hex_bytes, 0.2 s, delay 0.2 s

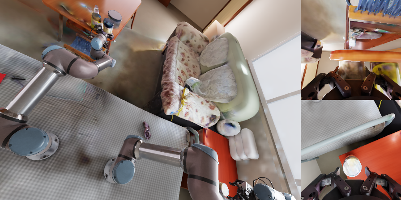R 938 654 -185, 0 100 0, 64 0 77, 87. L -50 810 1102, 16 21 96, -99 0 17, 85. Camera 801, 40 79 46, 89 -45 0

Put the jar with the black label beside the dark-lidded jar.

80080080080080080000078B7FF7CD8008008007BA
